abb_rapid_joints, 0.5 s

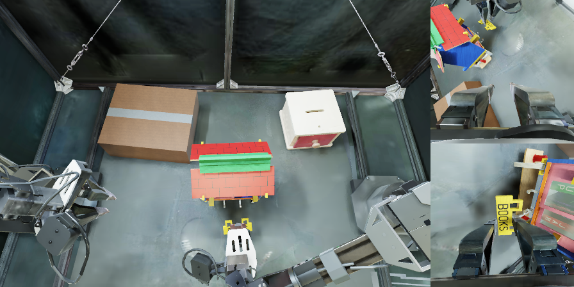R joints 26 31 -3 -37 81 32, -71 -42 71, 64 5 -76, 75 13 64, 22. L joints -34 -45 43 25 67 1, -45 247 240, 8 -56 -82, -75 51 -42, 22. Camera -154 8 792, 42 3 -91, 3 -100 -1
T_ROB_R: MoveAbsJ [26.4,30.9,-2.7,-37.3,81.4,31.8], vmax, fine, tool0;
T_ROB_R: g_MoveTo 22.4;
T_ROB_L: MoveAbsJ [-34.3,-45.4,42.8,24.7,67.4,0.9], vmax, fine, tool0;
T_ROB_L: g_MoveTo 22.5;

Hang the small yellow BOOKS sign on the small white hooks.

T_ROB_R: MoveAbsJ [26.3,32.9,-5.0,-43.4,85.5,35.9], vmax, fine, tool0;
T_ROB_R: g_MoveTo 0.0;
T_ROB_L: g_MoveTo 23.4;
